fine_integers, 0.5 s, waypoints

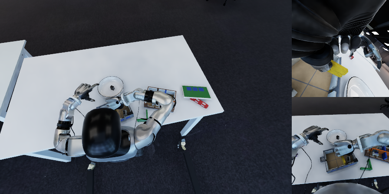R 244 18 97, 47 18 -87, 33 -94 -1, 7, tips -9 -87 129, -10 -106 128, 0 -81 80, 14 -82 76, 29 -85 72. L 341 128 119, 29 -43 -85, 80 -37 46, 84, tips -17 40 136, -20 145 128, 0 80 79, 14 84 74, 31 84 74. Camera -142 -125 831, 50 -6 -87, -14 -99 0
24441,1832,9670,-29013,-4872,-7766,733,-897,-8661,12918,-997,-10625,12788,-14,-8068,8002,1423,-8236,7601,2906,-8457,7233,34073,12754,11944,22338,13227,484,8401,-1660,3958,13569,-1970,14528,12824,-47,8015,7949,1430,8363,7412,3069,8401,7438

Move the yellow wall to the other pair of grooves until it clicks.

24832,1153,8895,-29141,-4882,-7757,0,-899,-8649,12925,-994,-10610,12781,-11,-8065,8013,1423,-8236,7600,2906,-8457,7232,34084,12795,11938,22310,13240,483,8653,-1610,4115,13605,-1929,14430,12872,-48,8017,7944,1429,8365,7407,3069,8401,7438
